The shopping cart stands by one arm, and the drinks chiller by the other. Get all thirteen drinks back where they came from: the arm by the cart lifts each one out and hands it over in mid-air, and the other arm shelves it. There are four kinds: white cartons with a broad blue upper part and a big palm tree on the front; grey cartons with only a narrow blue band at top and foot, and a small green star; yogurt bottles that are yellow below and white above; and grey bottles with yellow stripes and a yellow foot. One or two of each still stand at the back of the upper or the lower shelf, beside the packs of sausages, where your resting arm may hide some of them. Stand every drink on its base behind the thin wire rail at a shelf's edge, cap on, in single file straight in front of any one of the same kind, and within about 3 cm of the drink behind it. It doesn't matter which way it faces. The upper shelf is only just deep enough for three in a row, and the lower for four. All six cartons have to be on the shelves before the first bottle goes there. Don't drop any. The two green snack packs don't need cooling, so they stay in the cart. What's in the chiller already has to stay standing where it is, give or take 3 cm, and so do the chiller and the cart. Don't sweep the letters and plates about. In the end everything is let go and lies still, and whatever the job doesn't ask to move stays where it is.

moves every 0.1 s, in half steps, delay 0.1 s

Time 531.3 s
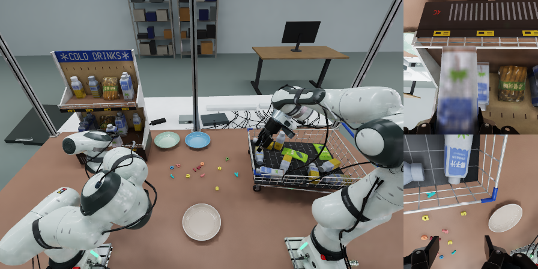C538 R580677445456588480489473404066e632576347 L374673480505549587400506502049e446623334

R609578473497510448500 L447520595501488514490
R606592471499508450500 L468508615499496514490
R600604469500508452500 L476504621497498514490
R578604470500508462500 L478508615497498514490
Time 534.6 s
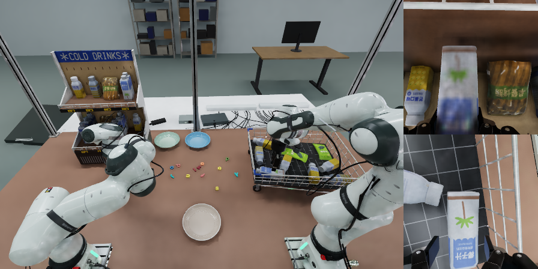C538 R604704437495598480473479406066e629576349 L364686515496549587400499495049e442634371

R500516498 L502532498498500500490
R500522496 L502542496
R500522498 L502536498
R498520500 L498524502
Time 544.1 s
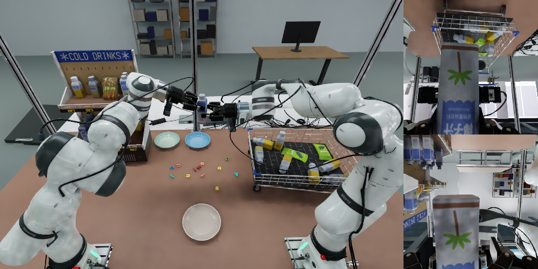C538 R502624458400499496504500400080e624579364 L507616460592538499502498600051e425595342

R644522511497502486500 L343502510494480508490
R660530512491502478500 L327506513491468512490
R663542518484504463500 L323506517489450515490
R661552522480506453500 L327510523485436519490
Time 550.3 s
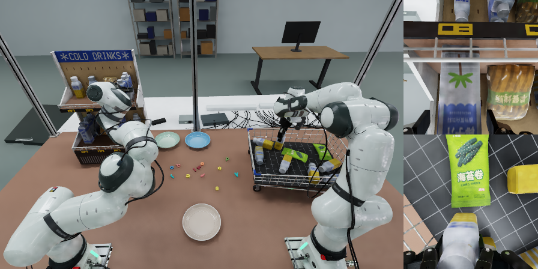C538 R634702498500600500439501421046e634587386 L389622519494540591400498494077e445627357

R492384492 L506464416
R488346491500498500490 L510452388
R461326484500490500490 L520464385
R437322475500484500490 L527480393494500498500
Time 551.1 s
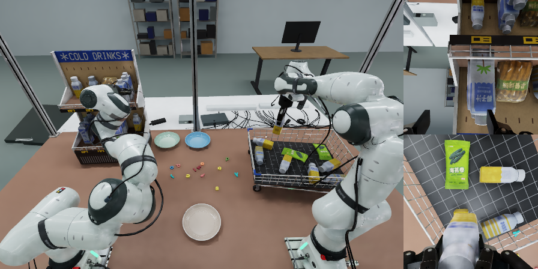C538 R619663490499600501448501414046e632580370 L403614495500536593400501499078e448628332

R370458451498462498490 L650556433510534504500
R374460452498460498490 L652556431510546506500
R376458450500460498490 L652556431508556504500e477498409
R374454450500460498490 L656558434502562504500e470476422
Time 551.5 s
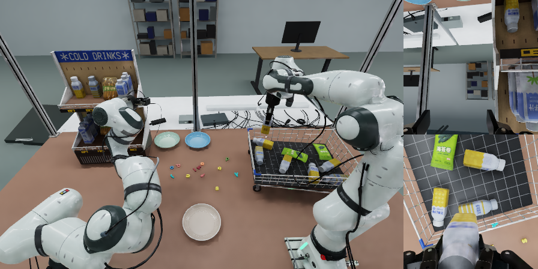C538 R597657481500600500464500407046e629579365 L428620485517529594402499518078e448637317

R374450452500460498490 L660560434494566504500
R372450452500458500490 L663562434486570503500
R372450454500458500490 L667562436480572505500
R372452456500458500490 L667558438478572505500
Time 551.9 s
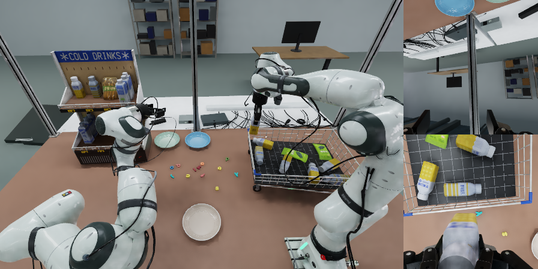C538 R576650472500600500481500402046e627578362 L453628474546531583413495550078e445637306

R370458457498460500490 L669552438478572507500
R368466459498460500490 L675546439478574509500
R366480463498460498490 L681544439480574509500
R361494469498460498490 L681546441479574511500
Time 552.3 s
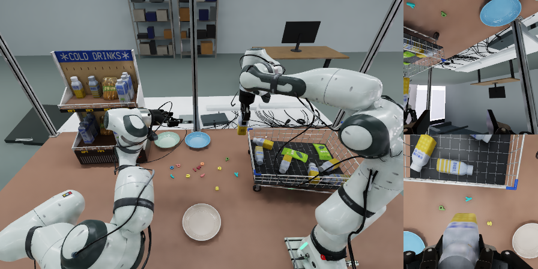C538 R557643461500600501499501400046e624578361 L479636462570540559437496577078e444633306

R361502475498462500490 L669546450484568509500
R363506481496464500490 L658540460488562507500
R384506494496472500490 L629532478492548504500
R400504505496478500490 L607522491494534502500
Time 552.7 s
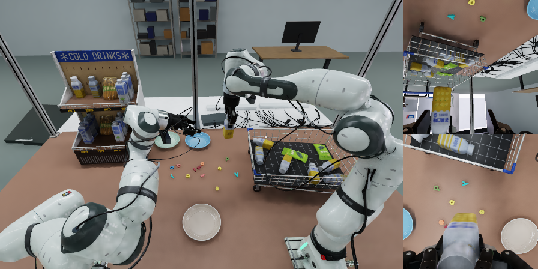C538 R537642453500600502516502401046e619580364 L504645453582547532465497594078e443627311

R429504516496486502490 L572506500494522498500
R449502521496492502490 L550494500494514496500
R469502522 L532482502494510494500
R479500519 L522478499494508494500
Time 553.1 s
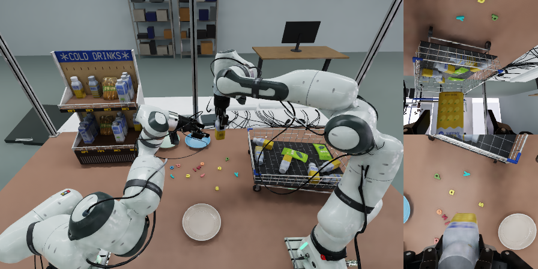C538 R528643452500600501522501402046e615582369 L513650452583549525473497596078e445626316

R483500517 L518476501494508494500
R485500515 L516476501494508494500
R485502513 L516476501494508494500
R485502513 L516476499494508494500
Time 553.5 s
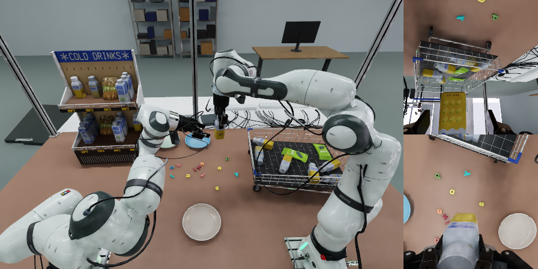C538 R528643453500600501522501403046e614583370 L514650452584549524474497596078e445626317

R487502511 L512478499494506494500
R494500510 L506482500496504494500
R500498504 L500488500
R504496500 L496494498
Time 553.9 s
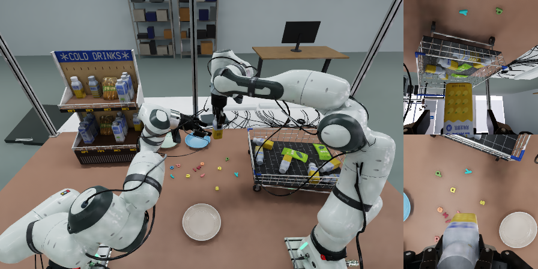C538 R525644454500600500523500403046e613584373 L516648453586547521476499597078e444623319

R504496496 L496500498
R504496496 L498504498
R504498496 L500506498
R504498496 L500506498
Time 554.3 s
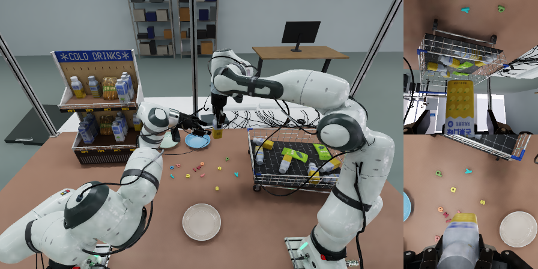C538 R525643455500600500523500403046e613584373 L516646453586546520477501597078e443620320

R504500496 L500504498
R504500496
R506500496
R504500496
R504500496
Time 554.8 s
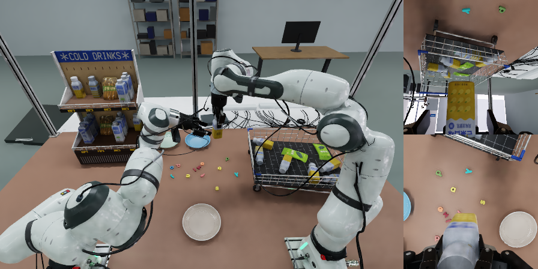C538 R525643455500600500523500403046e613584373 L516647452586547520477501597078e443620319

R506500496 L496502502
R504500496 L496502504
R504500498 L496502504
L496502502
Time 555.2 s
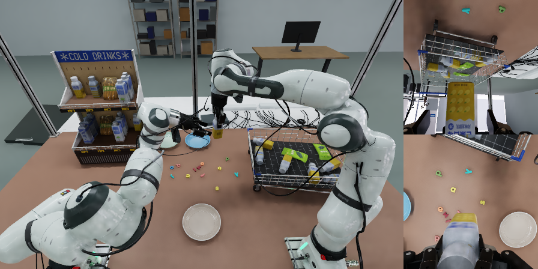C538 R526643454500600500523500403046e613584373 L516647452586547520477500597078e443620319

L496502500
hold
hold
hold
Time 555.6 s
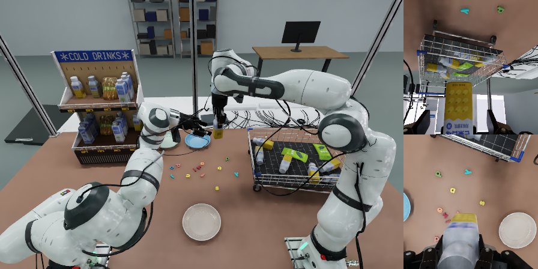C538 R526643454500600500523500403046e613584372 L516647452586547521477500597078e443621319

hold
hold
hold
hold
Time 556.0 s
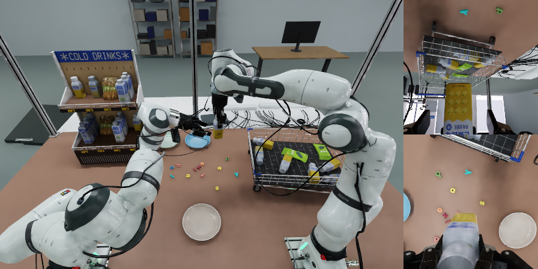C538 R526643454500600500523500403046e613584373 L515647452586547521476499597078e443621319

hold
hold
hold
L504494500
L508490500498500500500
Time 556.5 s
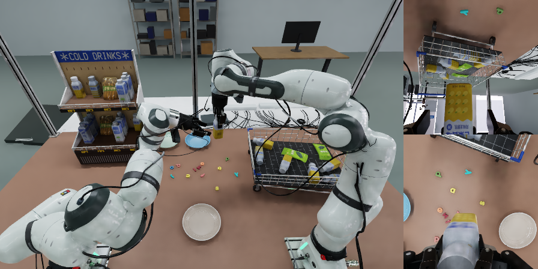C538 R526643454500600500523500403046e613584373 L515647452586547521476500597078e443621319

L528490503
L550492508498500504500
L575508516
L591528527
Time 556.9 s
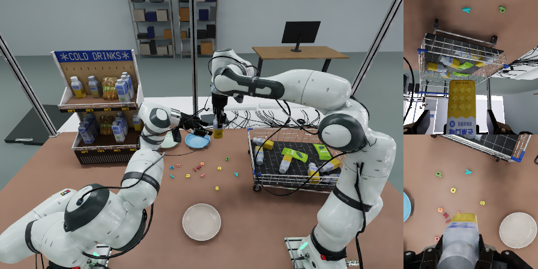C538 R526643455500600500523500403046e613584373 L518646451586547521476501597078e443622319

L577534530
L554526533
L533510530
L521496527
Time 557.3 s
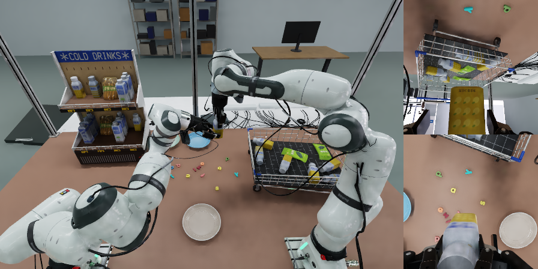C538 R526643455500600500523500403046e613584373 L527651452584551520476501597078e445624321

L517488521500500494500
L519488517500500494500
L519488515500500494460
L519488515500500494460
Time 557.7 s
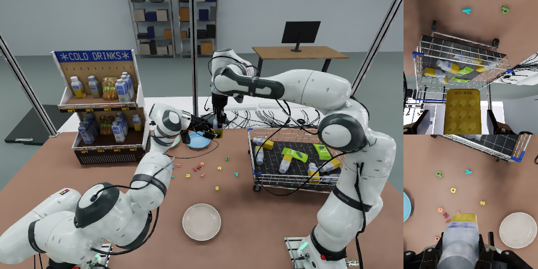C538 R526643455500600500523500403046e613584373 L527652453583551521476501597077e446625322

L515490515502500494460
L511494513500500496460
L512496501500502496460
R494500496 L508496498500502498460
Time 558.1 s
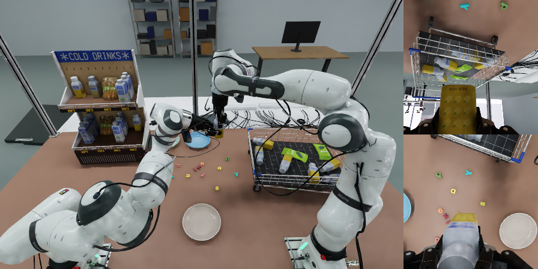C538 R527643455500600500523500403046e613584373 L528651455584550521475500597046e446625324

R492500494500500500534 L506496496500502498460
R490500494500500500534 L504496494
R492500494500500500534 L504496494
R494500494500500500528 L500496496
